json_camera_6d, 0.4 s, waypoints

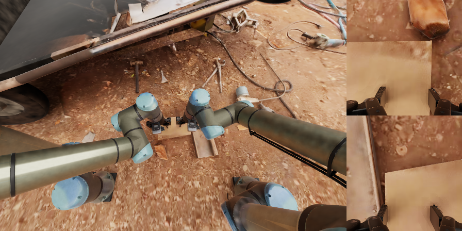R 76 61 736, -11 43 90, -99 -4 -10, 61. L -71 72 738, 11 42 90, -98 17 4, 61. Camera 759, -2 -43 -90
{"right": {"position": [0.076, 0.061, 0.736], "rotation": [0.007, 0.904, -0.427, -0.994, -0.038, -0.098], "gripper": 0.061}, "left": {"position": [-0.071, 0.072, 0.738], "rotation": [0.139, 0.893, -0.429, -0.984, 0.174, 0.044], "gripper": 0.061}}

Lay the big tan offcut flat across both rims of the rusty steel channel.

{"right": {"position": [0.099, 0.061, 0.733], "rotation": [0.017, 0.904, -0.428, -0.993, -0.033, -0.110], "gripper": 0.060}, "left": {"position": [-0.039, 0.074, 0.733], "rotation": [0.149, 0.890, -0.430, -0.981, 0.187, 0.048], "gripper": 0.060}}
